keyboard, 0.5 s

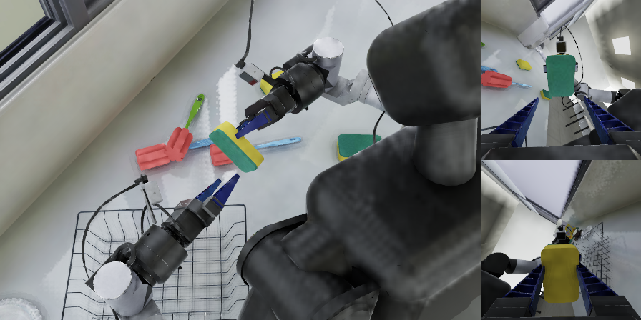R -22 820 555, -76 -7 -64, -38 85 36, 57. L -31 849 477, 59 -8 80, 39 -85 -37, 95. Camera 1070, 0 85 52, 100 0 0

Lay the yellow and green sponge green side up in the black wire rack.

R> x27 L> d37 r3 w47 k3 q1 j2 x1
